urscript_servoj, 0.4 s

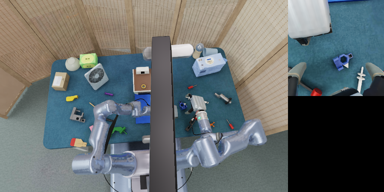R joints 16 -71 11 -128 -50 77 -34, 328 -274 143, 16 41 -90, 98 -16 11, 99, tips 5 44 132, 6 159 139, -7 87 84, -25 86 81, -44 91 80. L joints -93 -107 -9 -64 101 19 -8, 272 -165 50, -11 4 -99, 6 -100 -5, 41, tips -1 62 137, 1 126 145, 11 83 87, 29 84 82, 48 90 80. Camera -38 22 1253, 37 -2 -93, -8 -100 -1
servoj([0.2870, -1.2364, 0.1839, -2.2327, -0.8709, 1.3418, -0.6016]) # right
rq_move(0) # right
set_thumb([0.005, 0.044, 0.132]) # right
set_index([0.006, 0.159, 0.139]) # right
set_middle([-0.007, 0.087, 0.084]) # right
set_ring([-0.025, 0.086, 0.081]) # right
set_little([-0.044, 0.091, 0.080]) # right
servoj([-1.6234, -1.8642, -0.1587, -1.1147, 1.7596, 0.3362, -0.1455]) # left
rq_move(147) # left
set_thumb([-0.001, 0.062, 0.137]) # left
set_index([0.001, 0.126, 0.145]) # left
set_middle([0.011, 0.083, 0.087]) # left
set_ring([0.029, 0.084, 0.082]) # left
set_little([0.048, 0.090, 0.080]) # left

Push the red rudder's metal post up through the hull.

servoj([0.4836, -1.3143, 0.3189, -2.2329, -0.4363, 1.3188, -0.6511]) # right
servoj([-1.3788, -1.6953, -0.2062, -1.3867, 1.6767, 0.3088, 0.1491]) # left
rq_move(255) # left
